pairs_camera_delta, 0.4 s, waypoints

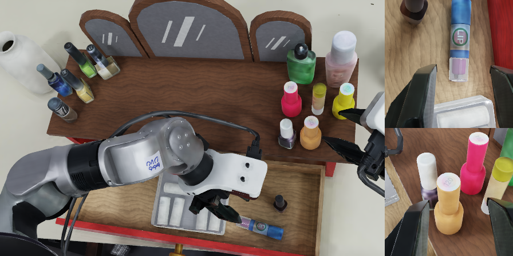R 176 2 523, -60 -31 74, 60 -78 16, 32. L 72 119 636, 59 57 57, -35 82 -46, 32. Camera 709, -23 -35 -91

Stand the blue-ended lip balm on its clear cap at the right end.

R: position x=+0 y=+0 z=+0 rotation rx=+0.0 ry=-0.1 rz=+0.0 grip=+1 | L: position x=+20 y=+27 z=+40 rotation rx=+0.4 ry=+0.4 rz=+1.0 grip=-1
